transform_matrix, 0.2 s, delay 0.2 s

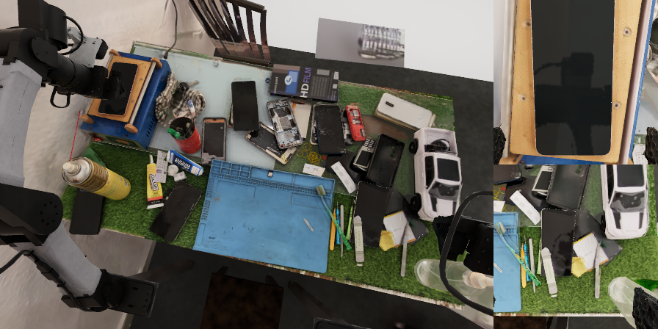R 273 -356 298, 45 0 -89, -3 -100 -1, 94. L 472 411 176, 32 2 -95, 6 -100 -1, 93. Camera 183 -2 746, 28 5 -96, 19 -98 0
right matrix: 0.892 -0.026 0.451 0.273 -0.027 -1.000 -0.004 -0.356 0.451 -0.009 -0.893 0.298; gripper: 0.094
left matrix: 0.946 0.056 0.320 0.472 0.051 -0.998 0.023 0.411 0.321 -0.006 -0.947 0.176; gripper: 0.093

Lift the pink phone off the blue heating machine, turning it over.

right matrix: 0.892 -0.026 0.451 0.273 -0.027 -1.000 -0.003 -0.356 0.451 -0.009 -0.892 0.298
left matrix: 0.943 0.056 0.328 0.484 0.050 -0.998 0.027 0.414 0.329 -0.008 -0.944 0.147; gripper: 0.094
